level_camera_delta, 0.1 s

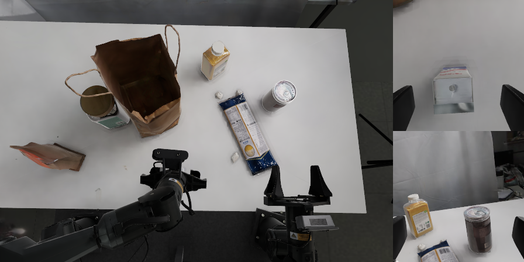R 254 525 -7, 1 0 100, 99 16 -1, 100. L -42 612 -13, 4 96 26, 100 -2 -8, 76. Camera 747, 2 99 17, 100 -2 0

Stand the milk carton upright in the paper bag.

L500501497499500501499
